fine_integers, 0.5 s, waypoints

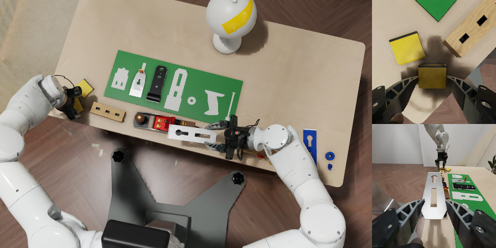R 390 -113 166, -5 86 -51, 100 6 1, 50. L 432 419 11, 6 -7 -100, -79 -62 -1, 60. Camera 163 -93 1413, 20 5 -98, 20 -98 -1
39023,-11332,16567,-15285,-16343,-8856,4986,43183,41947,1088,27926,-13559,1342,5954

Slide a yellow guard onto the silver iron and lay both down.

39001,-11325,16581,-15300,-16332,-8856,3818,43254,41972,2390,27915,-13592,1371,4604
